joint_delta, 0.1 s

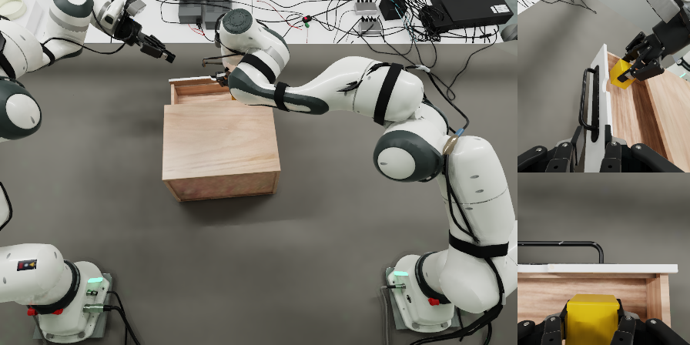R joints 30 54 25 -56 -34 116 52, 614 36 188, 26 4 -97, 11 -99 -1, 48. L joints 8 53 -20 -62 -42 96 75, 692 259 239, -26 -81 -52, -85 -6 52, 27. Camera -67 -1 1031, 39 -3 -92, -2 -100 2

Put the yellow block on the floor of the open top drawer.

R514529494529500498520460 L500500500500500500500499
